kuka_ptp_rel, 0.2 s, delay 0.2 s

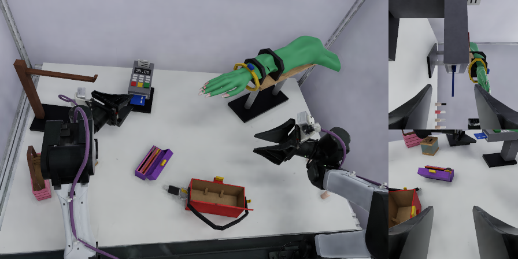R joints -6 79 31 51 -77 5, 300 -167 205, 31 95 3, 95 -31 -1, 50. L joints 5 126 56 71 37 -91, 510 218 121, 85 -53 0, 0 0 100, 55. Camera -118 200 859, 56 -21 -80, -11 -98 18

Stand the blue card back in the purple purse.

R: GRIP(49.9)
L: GRIP(0.0)
